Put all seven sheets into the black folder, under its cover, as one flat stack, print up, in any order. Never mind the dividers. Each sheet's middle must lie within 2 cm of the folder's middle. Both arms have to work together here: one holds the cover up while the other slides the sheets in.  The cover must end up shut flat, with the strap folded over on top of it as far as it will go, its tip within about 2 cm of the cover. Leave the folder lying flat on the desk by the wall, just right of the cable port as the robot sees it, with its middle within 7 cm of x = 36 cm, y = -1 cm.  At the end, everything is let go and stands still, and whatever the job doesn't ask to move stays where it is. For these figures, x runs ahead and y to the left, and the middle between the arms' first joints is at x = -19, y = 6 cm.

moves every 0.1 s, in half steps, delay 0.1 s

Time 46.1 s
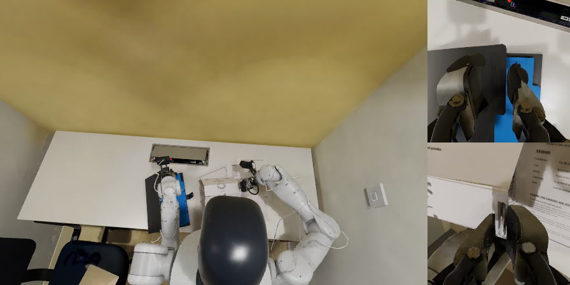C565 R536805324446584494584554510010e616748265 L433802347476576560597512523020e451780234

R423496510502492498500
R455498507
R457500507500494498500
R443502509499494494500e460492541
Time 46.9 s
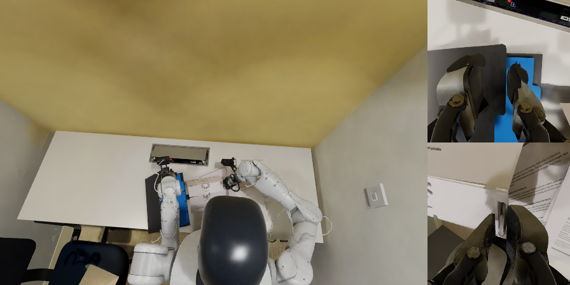C565 R513806327452587491586549516010e599748279 L433802347476576560597512523020e451780234

R423510490502496488500
R455504497503498491500
R457508495505500491500
R446514494504500485500
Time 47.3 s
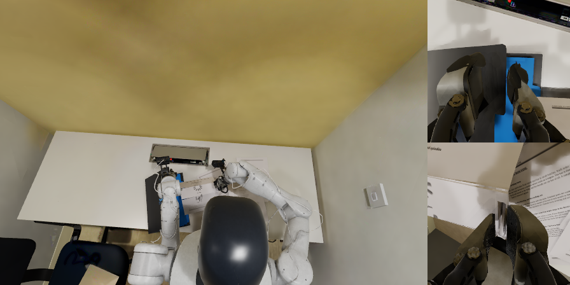C565 R503807326459591492590541517010e589748284 L433802347476576560597512523020e451780234

R426514481504496485500
R456508493503498491500
R456512493503500491500
R446520494504502489500
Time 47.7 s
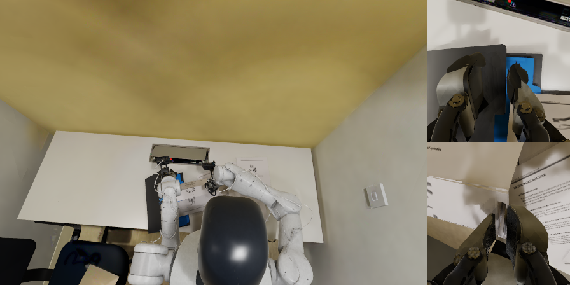C565 R492810323466594493592534518010e580748287 L433802347476576560597512523020e451780234

R428520483504498489500
R458514492501498494500
R461518494501498496500
R450528494
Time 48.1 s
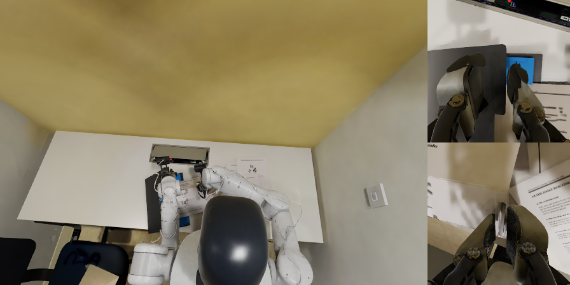C565 R481814322472596495594528519010e567748289 L433802347476576560597512523020e451780234

R432534482501500496500
R460524490
R462522492500500502500
R450530494501500508500
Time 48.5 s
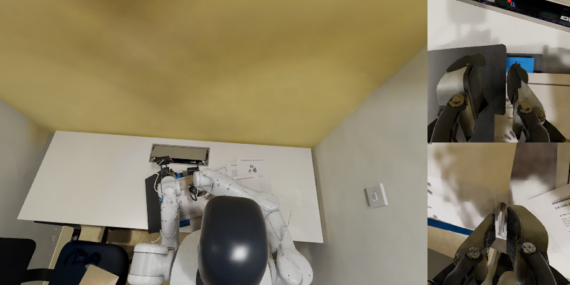C565 R472818319474596495594527519010e558749287 L433802347476576560597512523020e451780234

R441534483501500508500
R445536484503500508500
R449536488503500508500
R460532488501500508500
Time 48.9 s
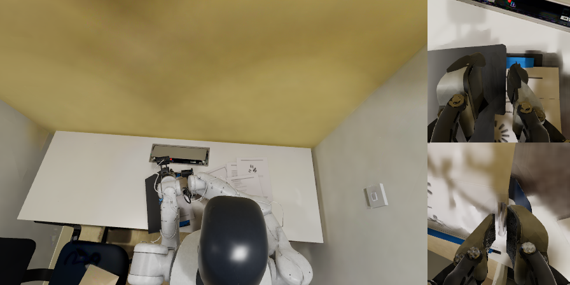C565 R460826317468595498592532520010e549753283 L433802347476576560597512523020e451780234

R474522492
R481520495503500504500
R479518497
R481518495504500501500
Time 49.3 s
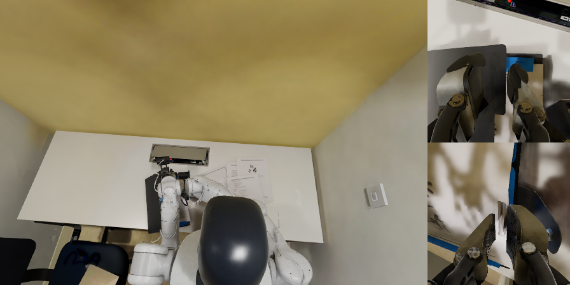C565 R455830316465594499591534521010e545755280 L433802347476576560597512523020e451780234

R485514496
R489512496502500502500
R489510498
R491510497502500502500
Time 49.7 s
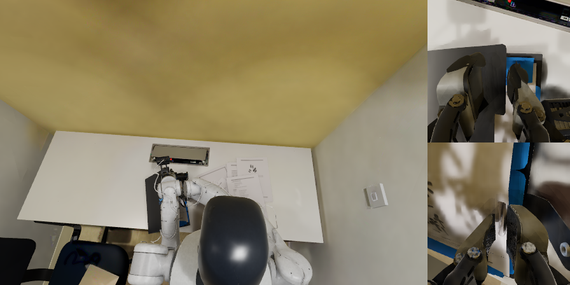C565 R453832315464593501591535521010e543756279 L433802347476576560597512523020e451780234

R489508498
R491510497502500502500
R492506499
R496504499
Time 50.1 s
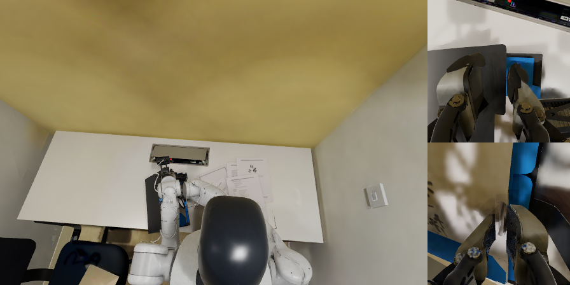C565 R451834315463593502591535522010e541757277 L433802347476576560597512523020e451780234

hold
hold
hold
R500500500500500502514
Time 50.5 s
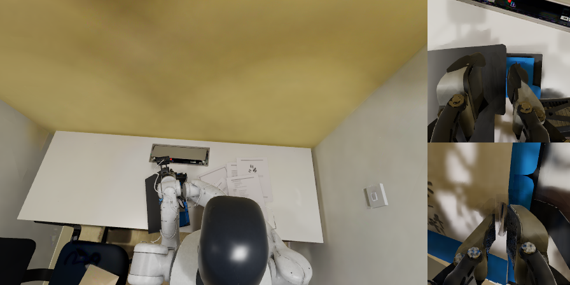C565 R451834315463593502591535522010e541757277 L433802347476576560597512523020e451780234

R500500500500500502507
hold
hold
hold
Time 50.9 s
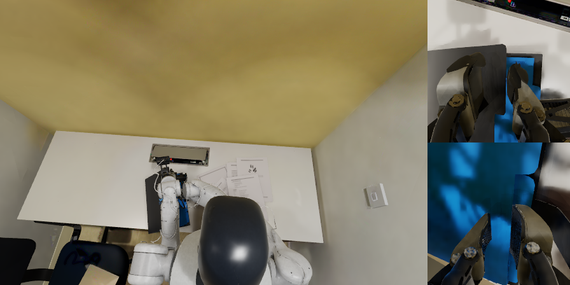C565 R451834315463593502591536522018e541757277 L433802347476576560597512523020e451780234

hold
hold
R500500500500500500513
R500500500500500500513
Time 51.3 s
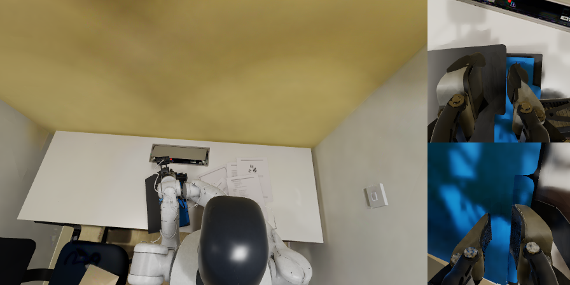C565 R451834315463593502591536522021e541757277 L433802347476576560597512523020e451780234

R500500500500500500509
hold
hold
hold
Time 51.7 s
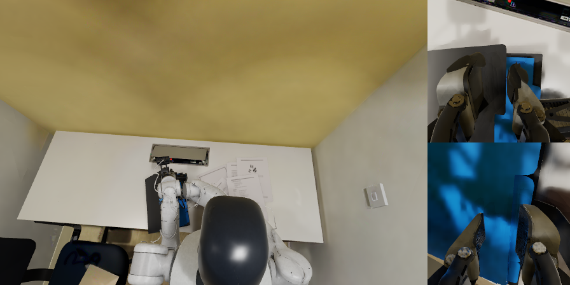C565 R451834315462593502591536522030e543757278 L433802347476576560597512523020e451780234

hold
R519462505496498515500
R538424508493496530500
R560432521495498521500
R565456524495500509500
R560468521495500505500
